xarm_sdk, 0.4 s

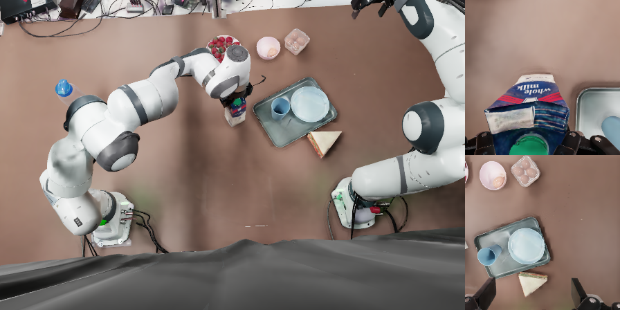R 527 -480 484, -7 6 -100, 9 -99 -6, 88. L 392 -38 162, -1 1 -100, 43 -90 -1, 64. Camera -143 3 1304, 26 -1 -97, -6 -100 -1
right.set_servo_cartesian([527.3, -479.9, 483.9, -176.4, 3.7, 5.7])
right.set_gripper_position(850)
left.set_servo_cartesian([392.5, -37.7, 162.1, -179.4, 0.2, 25.6])
left.set_gripper_position(616)

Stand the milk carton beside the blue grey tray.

left.set_servo_cartesian([392.7, -38.1, 155.6, -179.8, 0.1, 25.6])
left.set_gripper_position(819)
